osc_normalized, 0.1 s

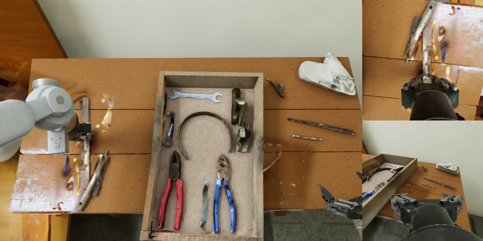R 307 -336 119, 79 23 -57, 28 -96 0, 102. L 451 338 15, 11 1 -99, -10 100 0, 23. Camera 111 55 943, 40 0 -92, -1 -100 0

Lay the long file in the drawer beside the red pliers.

[0.000, 0.000, 0.000, 0.000, 0.000, 0.000, -1.00, 0.000, 0.000, 0.000, 0.000, 0.000, 0.000, 1.00]
